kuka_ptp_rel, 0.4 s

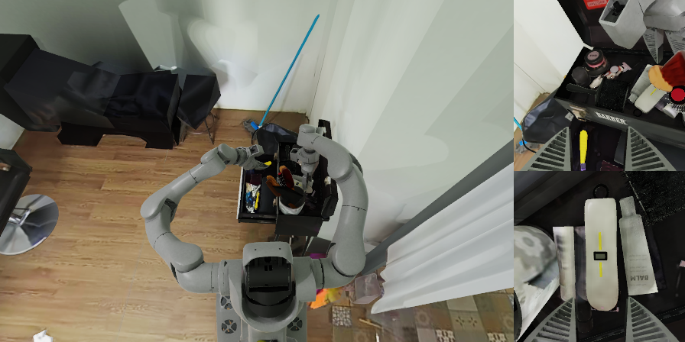R joints 57 -18 -139 -62 61 -57 64, 525 -254 72, -21 -8 -97, 83 -54 -13, 56. L joints -11 43 56 -113 -31 61 -35, 603 -29 188, 39 -55 -73, -92 -28 -28, 63. Camera -163 38 1340, 52 -2 -85, -4 -100 0

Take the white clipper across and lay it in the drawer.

R: PTP_REL {A1 -2.96, A2 -0.05, A3 0.73, A4 1.09, A5 0.19, A6 0.94, A7 -2.55}
R: GRIP(57.4)
L: GRIP(63.6)
